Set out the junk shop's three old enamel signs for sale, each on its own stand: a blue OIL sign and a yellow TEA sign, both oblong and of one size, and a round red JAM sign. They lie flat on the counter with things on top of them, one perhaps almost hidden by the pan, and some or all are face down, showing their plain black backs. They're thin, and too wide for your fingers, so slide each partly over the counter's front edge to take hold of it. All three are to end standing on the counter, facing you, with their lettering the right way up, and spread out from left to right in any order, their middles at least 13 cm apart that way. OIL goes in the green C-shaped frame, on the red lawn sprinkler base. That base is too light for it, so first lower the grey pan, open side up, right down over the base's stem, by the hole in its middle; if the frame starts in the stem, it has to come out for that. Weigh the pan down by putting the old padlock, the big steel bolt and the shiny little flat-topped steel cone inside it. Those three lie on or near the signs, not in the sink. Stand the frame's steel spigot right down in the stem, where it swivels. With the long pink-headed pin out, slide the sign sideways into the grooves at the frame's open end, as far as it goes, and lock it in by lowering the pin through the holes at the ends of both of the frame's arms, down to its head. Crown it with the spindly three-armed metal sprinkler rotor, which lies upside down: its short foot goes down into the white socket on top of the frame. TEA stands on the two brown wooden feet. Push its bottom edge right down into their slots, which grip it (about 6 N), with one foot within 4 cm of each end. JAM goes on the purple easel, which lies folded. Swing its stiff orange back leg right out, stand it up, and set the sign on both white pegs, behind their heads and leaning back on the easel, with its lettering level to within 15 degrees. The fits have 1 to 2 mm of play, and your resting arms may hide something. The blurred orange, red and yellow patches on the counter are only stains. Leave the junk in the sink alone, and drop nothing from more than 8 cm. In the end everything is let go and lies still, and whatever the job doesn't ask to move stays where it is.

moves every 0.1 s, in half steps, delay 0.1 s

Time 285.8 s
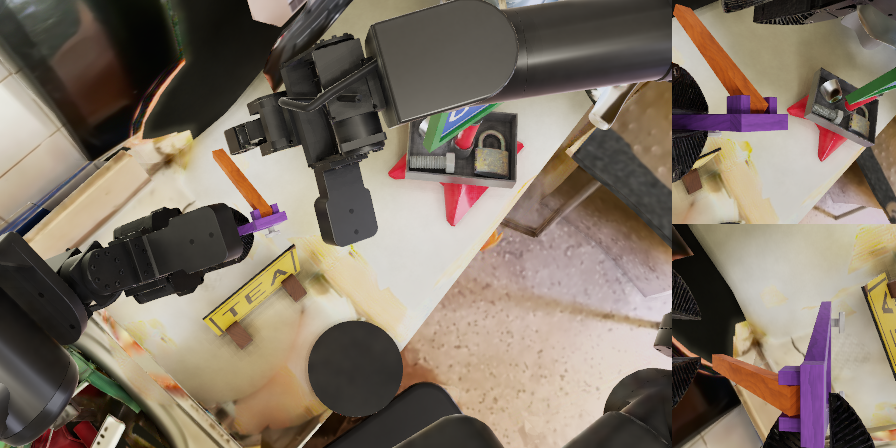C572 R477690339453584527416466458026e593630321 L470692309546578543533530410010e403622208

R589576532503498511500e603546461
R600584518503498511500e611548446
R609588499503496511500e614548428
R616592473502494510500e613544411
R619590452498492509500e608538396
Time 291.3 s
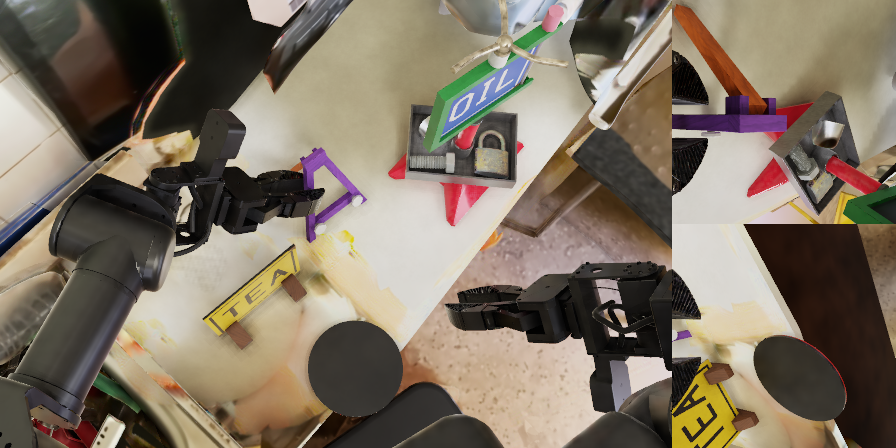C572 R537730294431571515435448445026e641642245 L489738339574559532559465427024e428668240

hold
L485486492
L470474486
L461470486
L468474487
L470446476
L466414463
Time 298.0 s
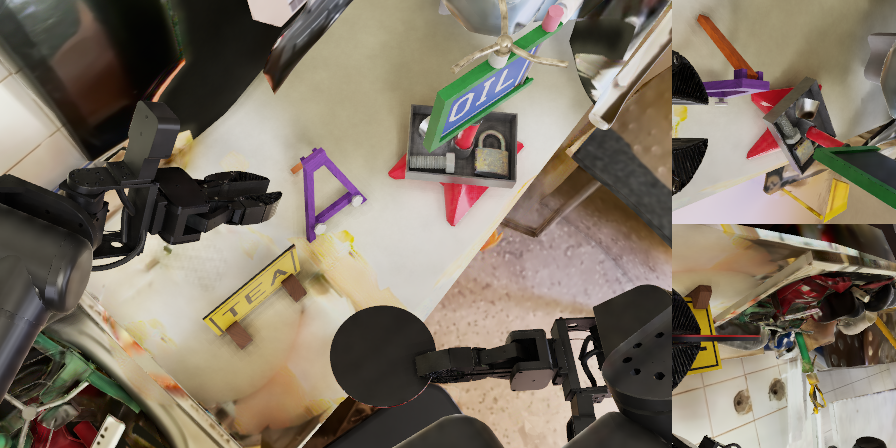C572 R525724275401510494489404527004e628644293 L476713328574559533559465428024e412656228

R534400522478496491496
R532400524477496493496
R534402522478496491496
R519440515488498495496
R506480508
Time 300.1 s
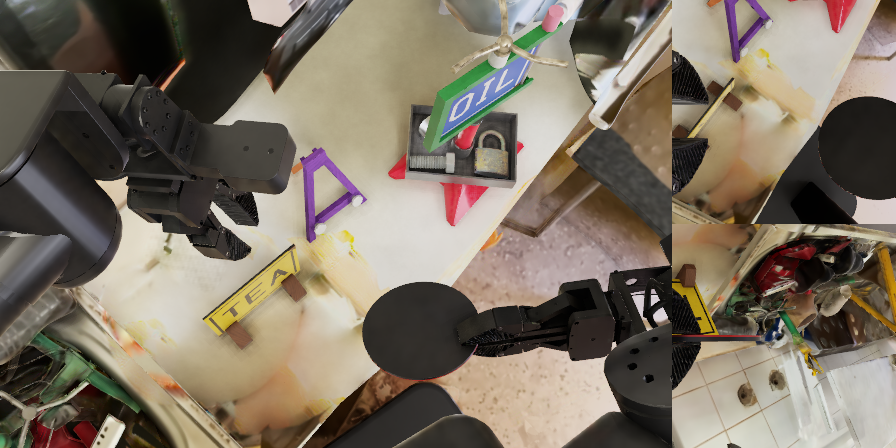C572 R533702279402516488481413545004e634621279 L472677303531595491480497402024e418612230

hold
R497502497e500502500
R487502494503494500496e502510504
R473504489506486500496e503524508
R457502482509480502496e502538515
R447502479514474502496e501548523
R439500475517468502496e497554530
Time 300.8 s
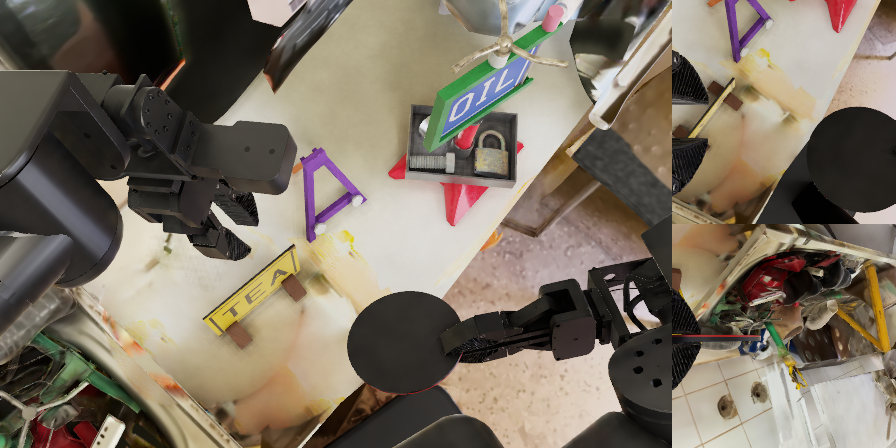C572 R526704275405518476474411536004e633627283 L472678303530595491480497402024e418612230

R434498475523464502496e491558537
R432500476530460500496e484560545
R434498478535458500496e474556552
R437498483542458498496e465550560
R441498490549456496496e456540563
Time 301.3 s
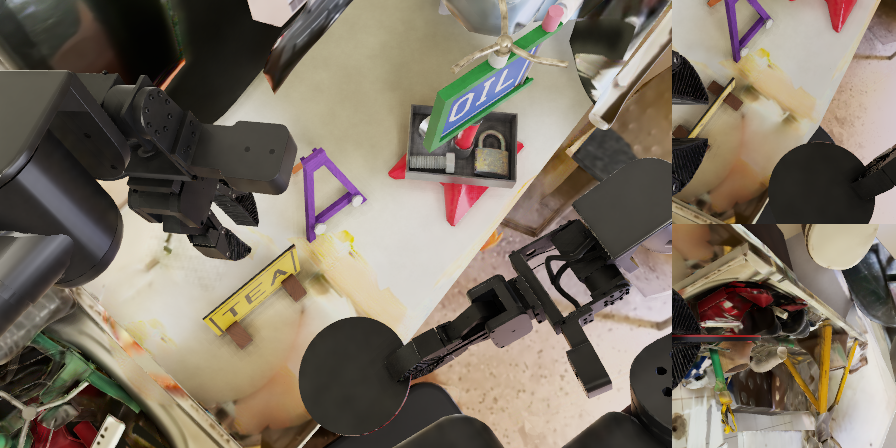C572 R511706269419532451463407500004e628639294 L472678303530595491480497402024e418612230

R445498501555456496496e447530568
R448496515561460496496e440516570
R453494531565464494496e435502566
R457488545568466494496e431484564
R459480557570470494496e431470559
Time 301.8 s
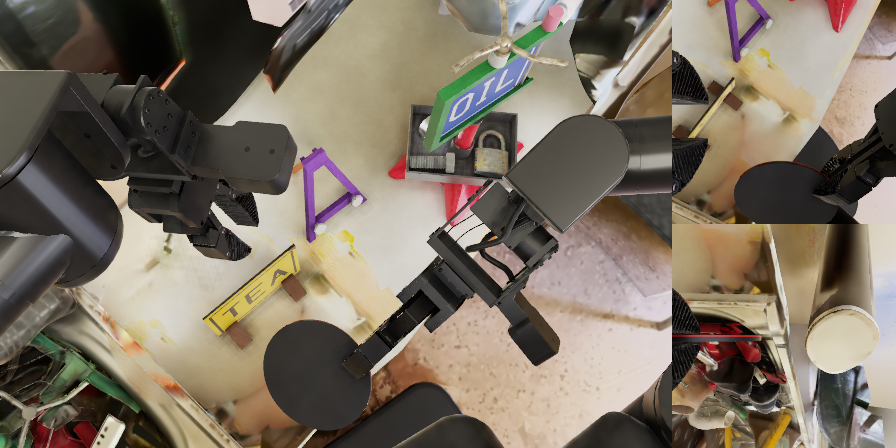C572 R499707275442569456466431436004e613641310 L472678303530595491480497402024e418612230

R461472567571476496496e433460550
R464464570568480497496e438454538
R467458570565484497496e442450531
R468450565558486499496e449450524
R472448558551488500496e457454515
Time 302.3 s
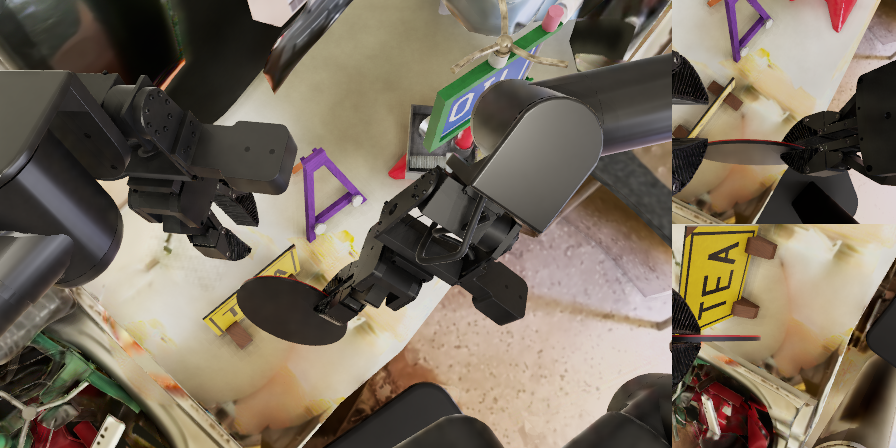C572 R492700291450586489476474406004e600633319 L472678303530595491480497402024e418612230

R476454551543492501496e467460510
R481462536531496501496e476468505
R488476522517498502496e487480502
R495488509507500501496e496492499
R497498503
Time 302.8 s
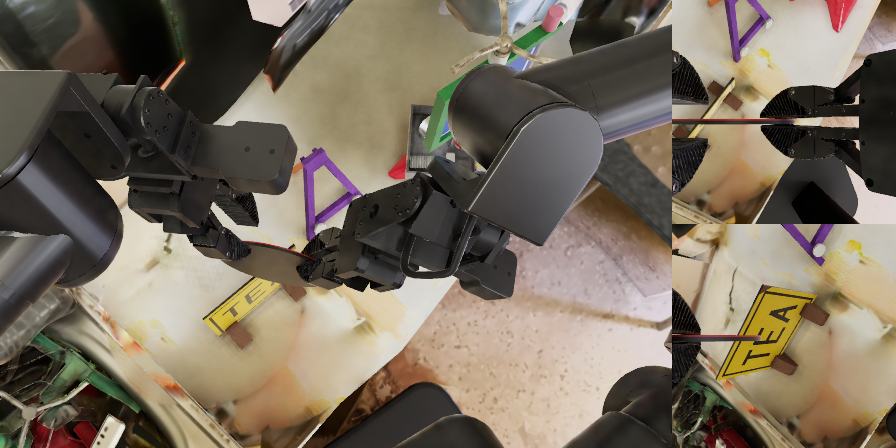C572 R489692299450586507479496402004e594626321 L472678303530595491480497402024e418612230

hold
hold
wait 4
L501506499
L501510499
L504522498
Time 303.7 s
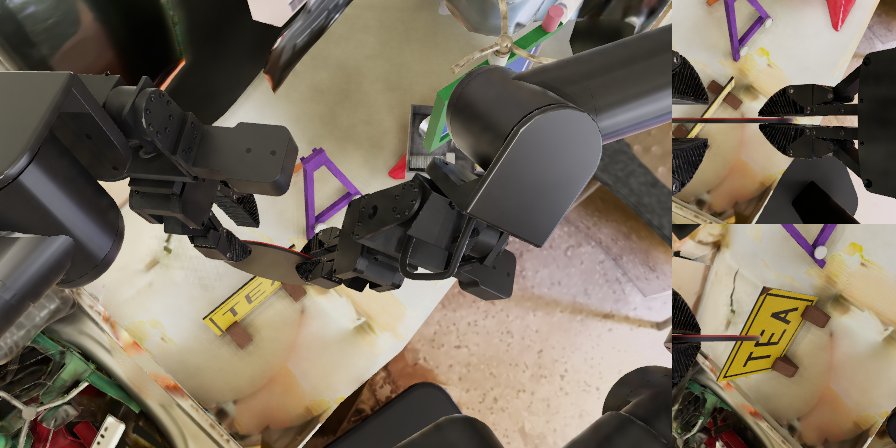C572 R489692299450586508479497402004e594626321 L473679302530595490480497402024e418613230

L507528498
L508530497
L507524498
L507518498
L504516498
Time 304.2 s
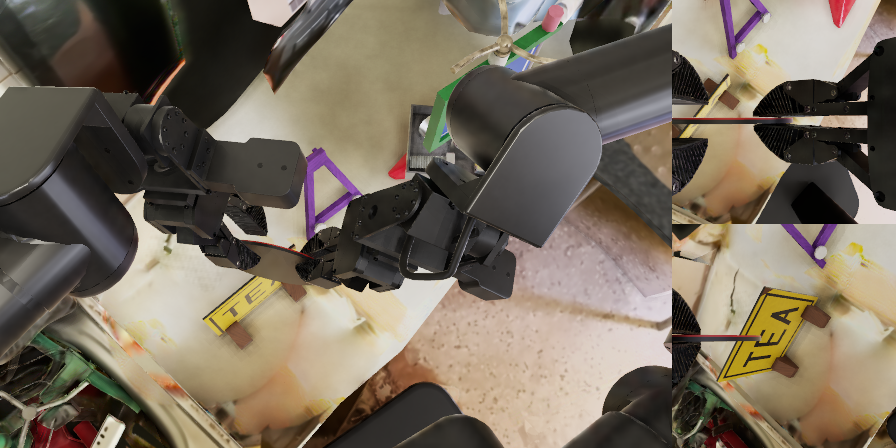C572 R489692299450586508479497402004e594626321 L475685302530595490480497402024e418614231

L504514498
L503514500
L504514501
L503510500
L501506499500500500476
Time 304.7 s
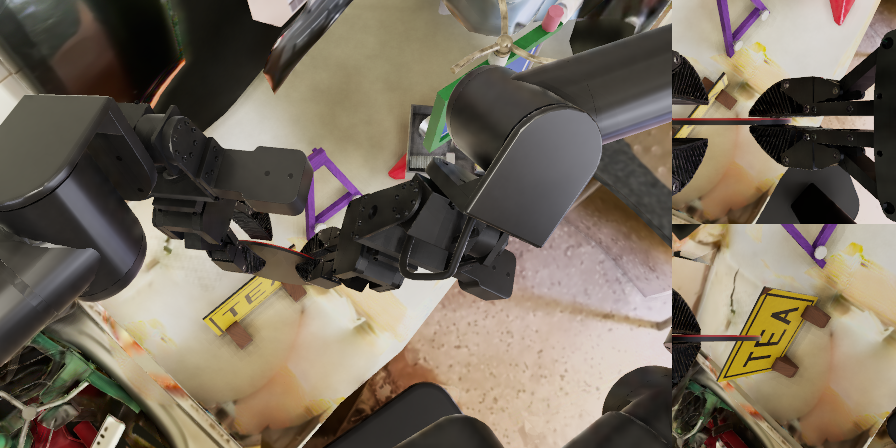C572 R489692299450586508479497402004e594626321 L476688301530595490480496402024e418616232

L500502500500500500476
L499500501500500500483
hold
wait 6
R500500500500500500516
R500500500500500500516
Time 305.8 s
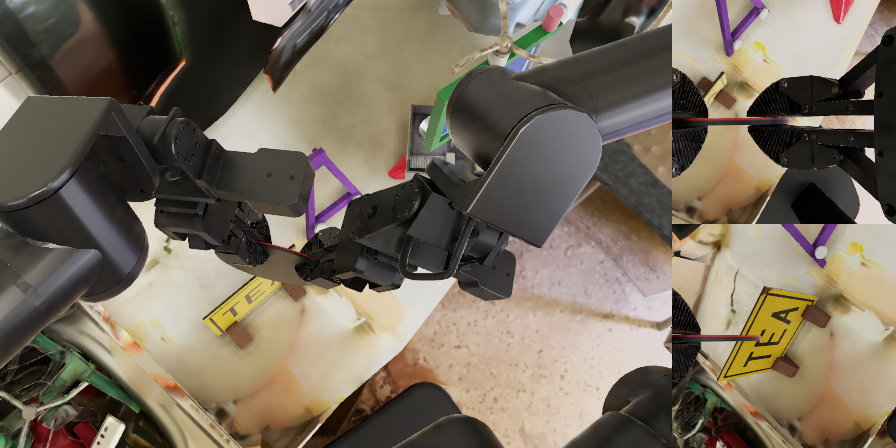C572 R489692299450586508479497402005e594626321 L476688302530595490479496402005e418616232

R500500500500500500514
R500500500500498500507
hold
hold
hold
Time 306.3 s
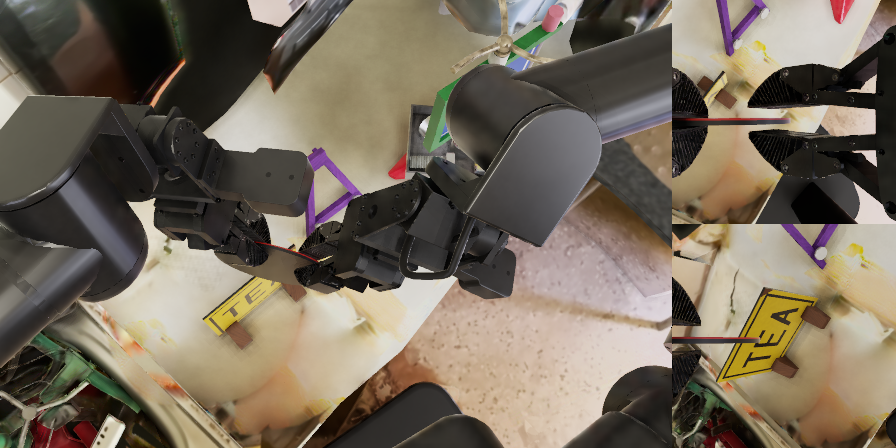C572 R489692299450586508480497402017e595625320 L475688302530595490480496402005e418616232

hold
R522462496
R544426494
R548414506514496502500
R549424512526490504500
R552428512530488503500
R553428513530488503500
